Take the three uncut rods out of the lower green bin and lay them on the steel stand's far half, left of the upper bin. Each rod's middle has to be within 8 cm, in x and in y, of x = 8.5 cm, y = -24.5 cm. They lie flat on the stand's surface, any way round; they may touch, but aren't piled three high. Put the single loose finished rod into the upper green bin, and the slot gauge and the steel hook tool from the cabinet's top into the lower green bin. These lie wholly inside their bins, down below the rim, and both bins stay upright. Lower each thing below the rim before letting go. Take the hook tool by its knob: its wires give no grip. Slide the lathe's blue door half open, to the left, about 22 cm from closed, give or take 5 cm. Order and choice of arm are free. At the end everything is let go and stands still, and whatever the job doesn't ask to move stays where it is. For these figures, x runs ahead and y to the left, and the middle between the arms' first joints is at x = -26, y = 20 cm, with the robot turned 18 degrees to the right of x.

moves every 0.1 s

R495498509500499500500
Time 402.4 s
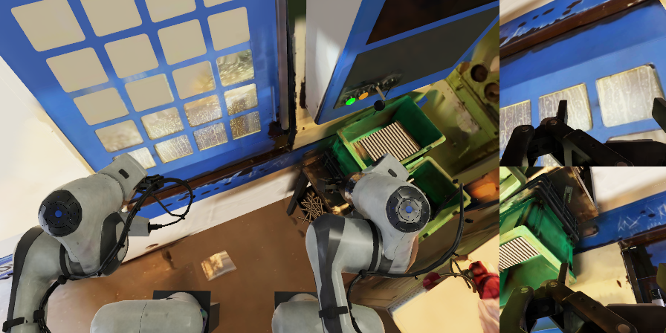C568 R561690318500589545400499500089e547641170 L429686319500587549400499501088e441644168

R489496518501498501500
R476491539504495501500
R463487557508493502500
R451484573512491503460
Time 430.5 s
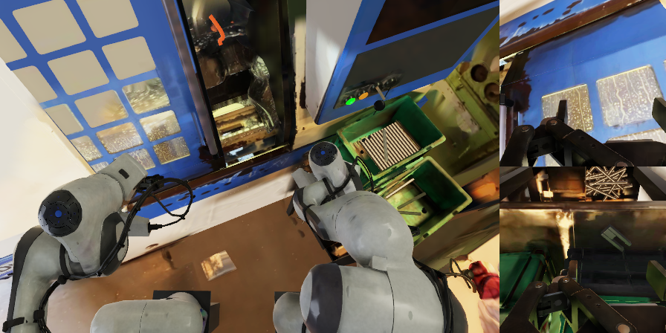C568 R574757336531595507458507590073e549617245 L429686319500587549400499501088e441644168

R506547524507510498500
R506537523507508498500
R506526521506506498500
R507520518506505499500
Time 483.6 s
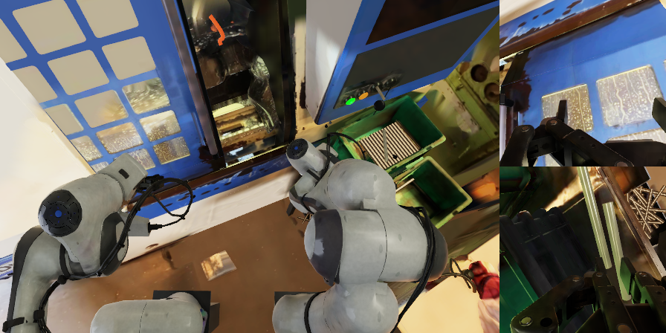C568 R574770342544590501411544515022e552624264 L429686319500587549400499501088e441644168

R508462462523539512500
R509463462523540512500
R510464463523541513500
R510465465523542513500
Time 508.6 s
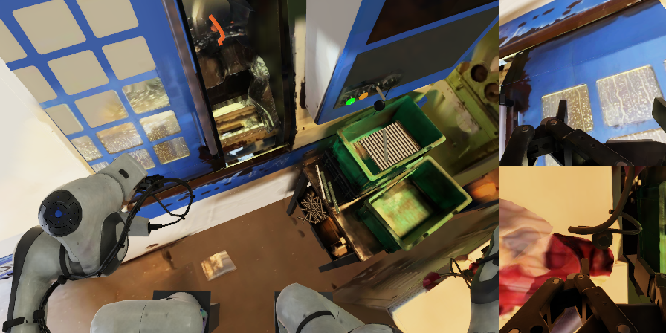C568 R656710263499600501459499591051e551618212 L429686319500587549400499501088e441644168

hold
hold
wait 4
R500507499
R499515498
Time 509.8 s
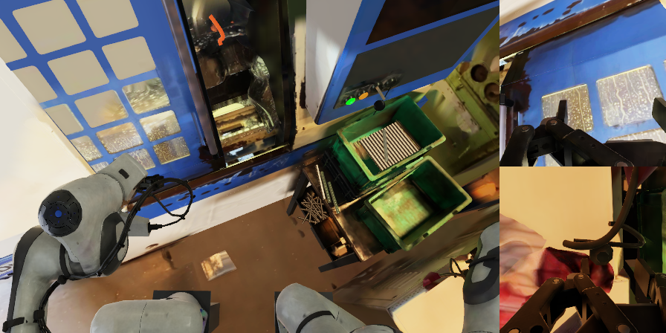C568 R653717263498600502459498591051e551618212 L429686319500587549400499501088e441644168

R505517495
R506514495498500498500
R507512495498500498500
R508511495497500498500
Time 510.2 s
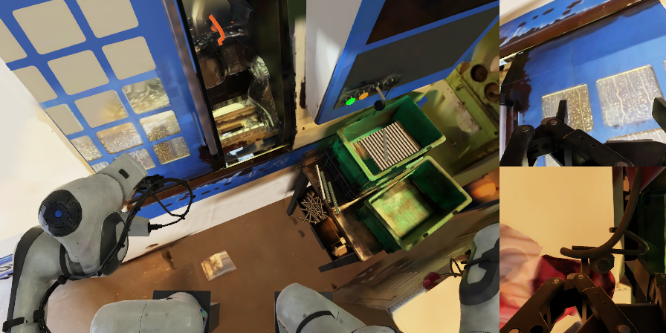C568 R653720263498600502459497591051e551618211 L429686319500587549400499501088e441644168

R508511495497500498500
R509512495497500498500
R509510494497500498500
R509508494497500498500
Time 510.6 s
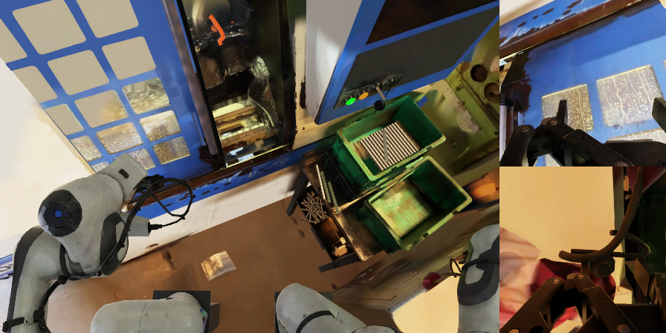C568 R652722263498600503459496591051e551618211 L429686319500587549400499501088e441644168

R510507494496500498500
R510506495496500498500
R510505495496500498500
R510505495496500498500
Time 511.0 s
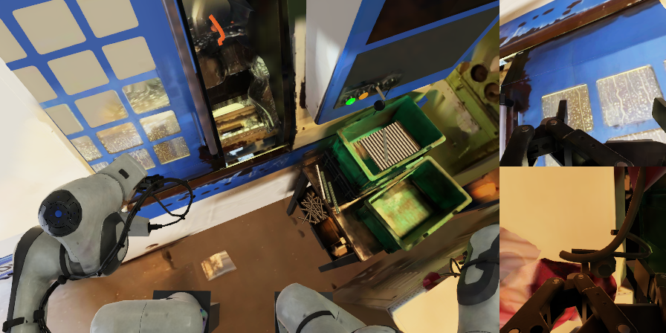C568 R653722262499600503459497591051e551618212 L429686319500587549400499501088e441644168

R509505495497500498500
R507504496
R505502496
R503499497
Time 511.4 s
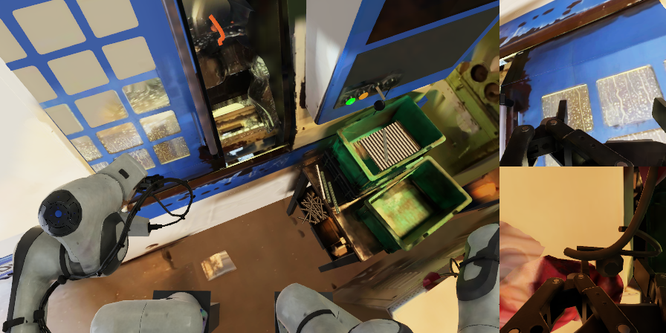C568 R654724262500600500459500591051e552617213 L429686319500587549400499501088e441644168

R502497498
R501497498
R500497498
R499499499
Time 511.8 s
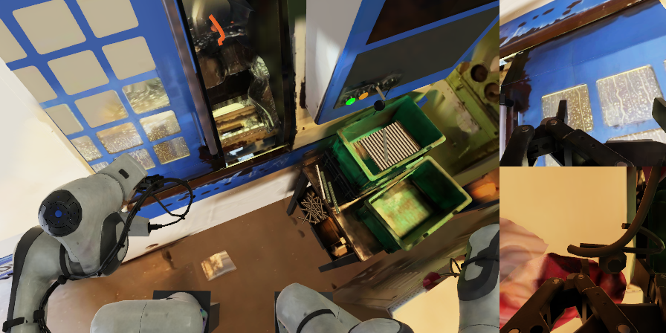C568 R655724261500600500459500591051e552617214 L429686319500587549400499501088e441644168

hold
R498499501
R498499501
R498499501
R498499501
R498499501
R498499501
R498499501
R498499501
R498499501
hold
R499499500500500501460
R499499500500500500460
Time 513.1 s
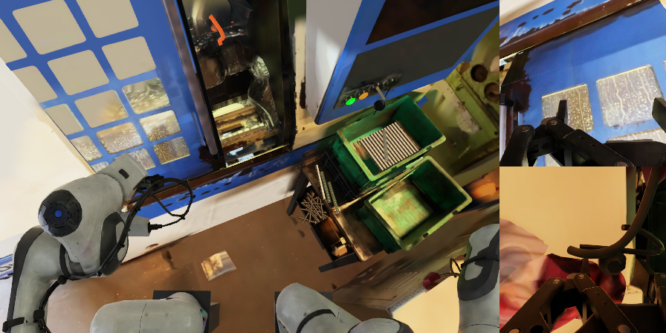C568 R655724261500600500459500591050e552617214 L429686319500587549400499501088e441644168

R500500500500500500460
R500500500500500500467
R500500500500500500472
R500501500500500500472
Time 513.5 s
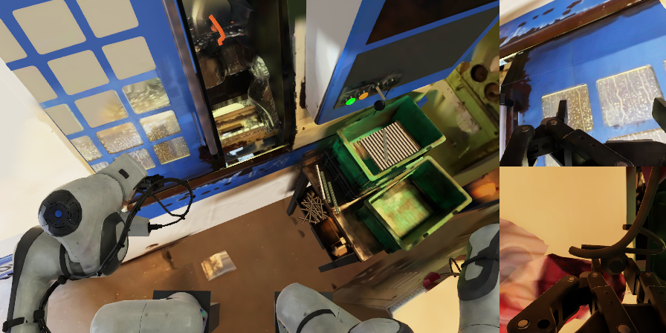C568 R655724261500600500459500591029e552617214 L429686319500587549400499501088e441644168

R500501500500500500472
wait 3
R502488503
R504476505
R503466523499500500490
R502459541
R493475565499500501490
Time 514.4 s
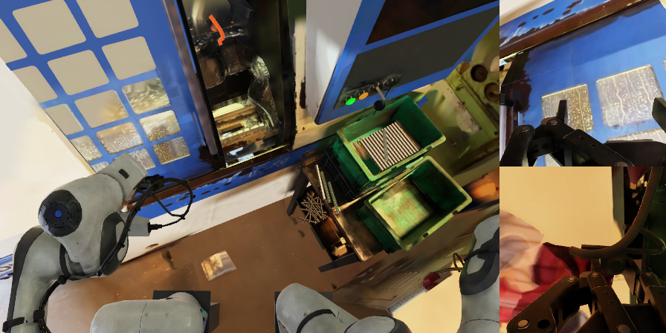C568 R655717266500600498459502591029e552617215 L429686319500587549400499501088e441644168

R485495582
R480521589500500503490
R481540588499500504490
R487554583
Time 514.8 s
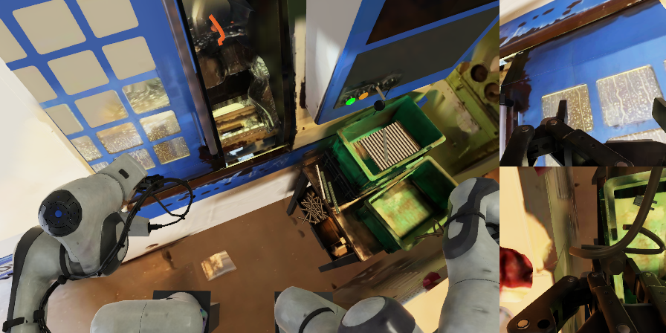C568 R645721291497600498458501591029e556617224 L429686319500587549400499501088e441644168

R492561577
R494563570
R495562565500500500490
R498565557502500500490
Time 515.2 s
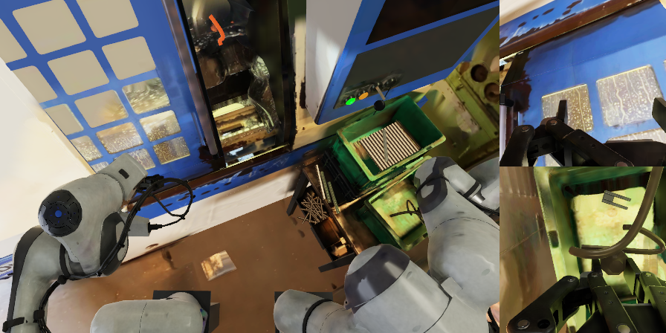C568 R639740310495600497458501591029e562618243 L429686319500587549400499501088e441644168

R502569551504500501490
R508570536506499501490
R513570522508498502490
R517560510508498501490
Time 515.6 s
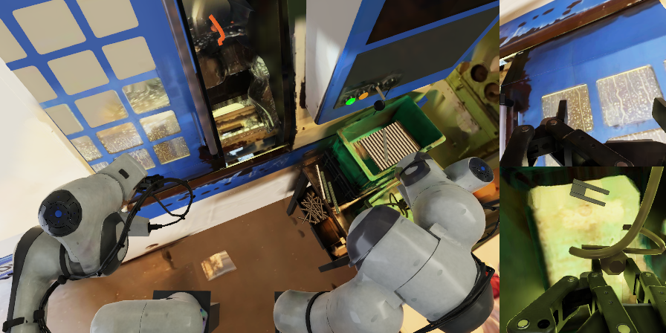C568 R637762321492600502457495590029e568625260 L429686319500587549400499501088e441644168

R518550503507499501490
R517536502506499500490
R514525503505499500490
R512517505504499499490
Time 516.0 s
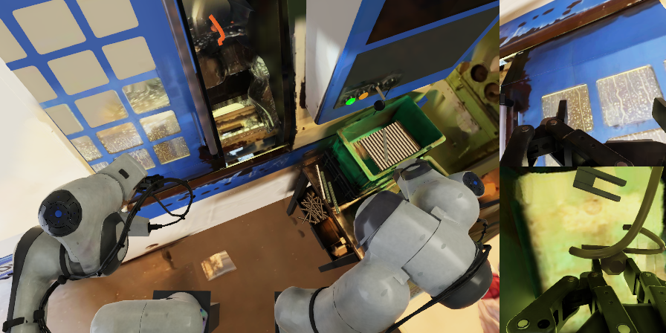C568 R638774320490599505457491590029e573630267 L429686319500587549400499501088e441644168

R510512506504499499490
R510510505504500498490
R510508504503500498490
R510506503503500498490
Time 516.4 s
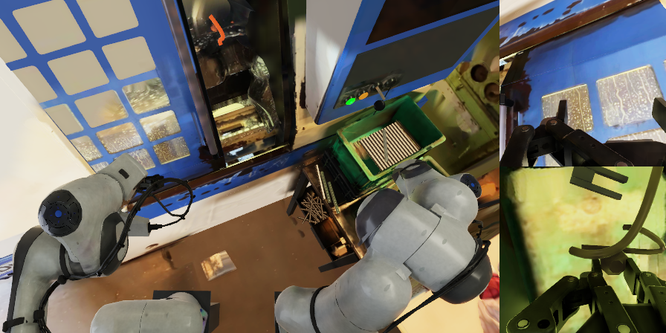C568 R638777321489599506457490590029e575631269 L429686319500587549400499501088e441644168

R510504502502500498490
R510502503503499498490
R510501502503499498490
R510501502503500498490
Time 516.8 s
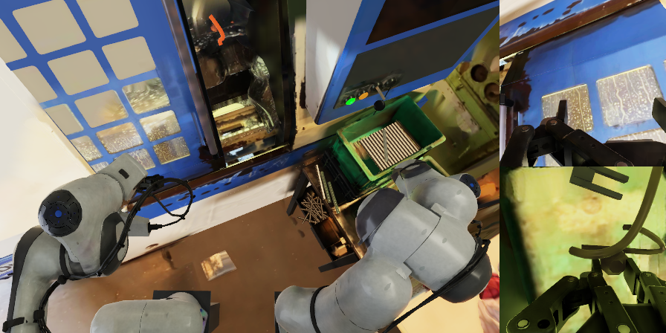C568 R638777321489599506457490590029e575632269 L429686319500587549400499501088e441644168

R510501502
R509502501
R506502501
R503501501
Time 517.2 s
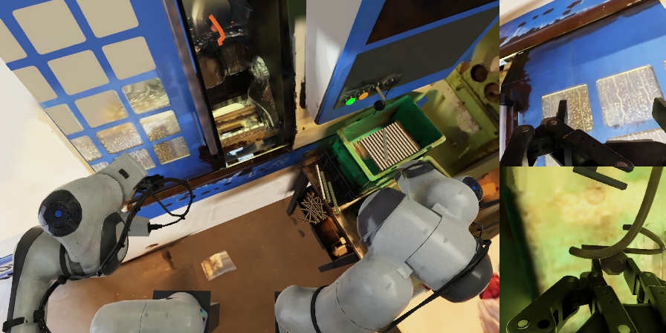C568 R641778321491599508457489589029e576632269 L429686319500587549400499501088e441644168

hold
hold
hold
hold
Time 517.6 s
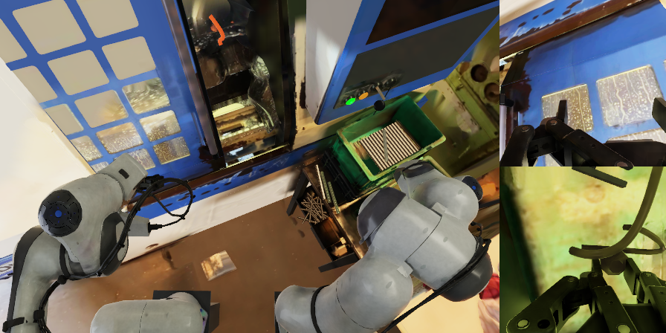C568 R641778321491599508457488589029e576632270 L429686319500587549400499501088e441644168

hold
hold
R499499499500500500514
R499499499500500500514
R499499499500500500514
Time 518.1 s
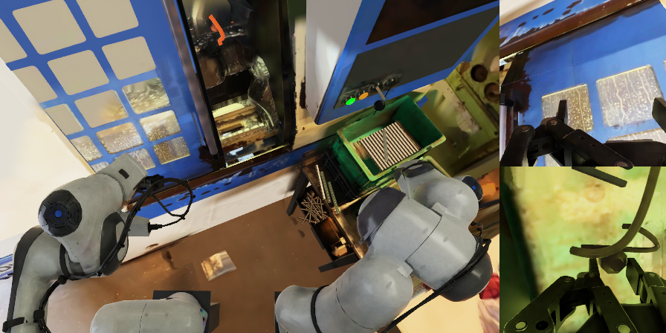C568 R641778322491599509457488589039e576632270 L429686319500587549400499501088e441644168

R499499499499500500509
R498500498
R497501497
R497501497
R497501497
R497501497
R497501497
R497500498
R498500498
